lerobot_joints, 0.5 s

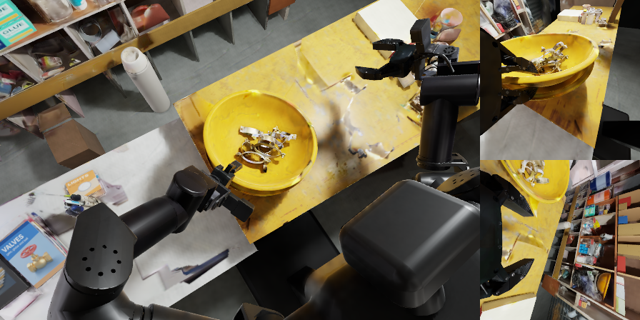R joints -5 -21 -33 -116 20 53 75, 481 -452 363, 76 30 -58, 37 -93 2, 103. L joints 55 144 22 -122 1 2 -5, 380 87 265, 20 -49 -85, -33 78 -53, 35. Camera 199 179 1153, 22 -14 -97, -51 -86 0
{"right_j1.pos": -5.2, "right_j2.pos": -20.9, "right_j3.pos": -33.2, "right_j4.pos": -115.7, "right_j5.pos": 20.1, "right_j6.pos": 52.9, "right_j7.pos": 75.1, "right_grip.pos": 100, "left_j1.pos": 55.0, "left_j2.pos": 143.9, "left_j3.pos": 22.0, "left_j4.pos": -122.2, "left_j5.pos": 1.3, "left_j6.pos": 2.4, "left_j7.pos": -4.8, "left_grip.pos": 34}

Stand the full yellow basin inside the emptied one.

{"right_j1.pos": -5.2, "right_j2.pos": -20.9, "right_j3.pos": -33.2, "right_j4.pos": -115.7, "right_j5.pos": 20.1, "right_j6.pos": 52.9, "right_j7.pos": 75.1, "right_grip.pos": 100, "left_j1.pos": 47.8, "left_j2.pos": 139.2, "left_j3.pos": 15.6, "left_j4.pos": -125.9, "left_j5.pos": -1.6, "left_j6.pos": -0.7, "left_j7.pos": -5.9, "left_grip.pos": 47}
